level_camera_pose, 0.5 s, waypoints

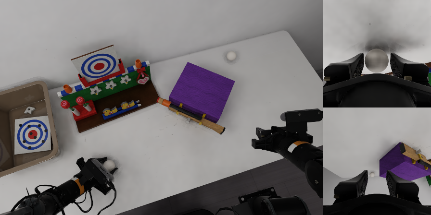R 299 568 166, -4 80 59, -100 2 -9, 38. L -185 745 92, 48 71 52, -74 0 68, 48. Camera 767, 0 92 39, 100 0 0
R575642291496580559400502491038 L454686273548571552426500568048

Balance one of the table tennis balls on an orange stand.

R575642291495580559400501490038 L454686273548571552426500568032
